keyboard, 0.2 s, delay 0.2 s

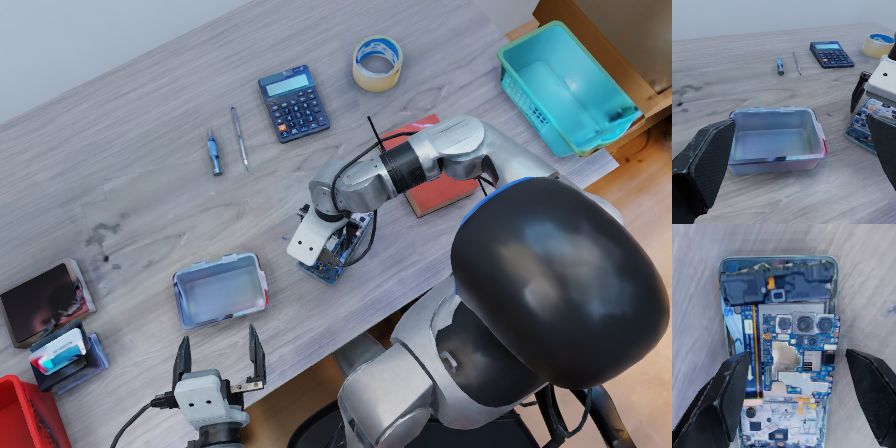R -17 770 217, -8 98 -20, -86 3 51, 62. L -155 630 42, -14 24 96, 99 -6 16, 82. Camera 791, 0 95 30, 100 0 0

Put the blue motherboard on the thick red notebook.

R> r2 x29
